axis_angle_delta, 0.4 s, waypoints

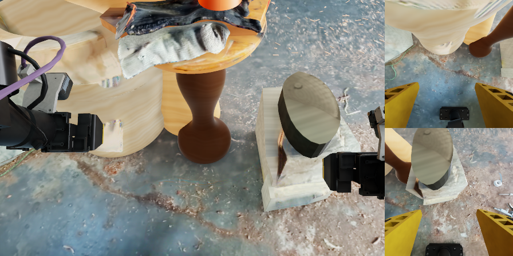R 245 -250 281, 62 0 -79, 2 -100 1, 93. L 280 279 322, 49 0 -87, 1 -100 0, 93. Camera 12 8 721, 58 8 -81, 5 -100 -7

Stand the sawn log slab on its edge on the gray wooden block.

right position: 1.7 3.2 -1.2; rotation: 0.07 -1.00 0.07 31.9
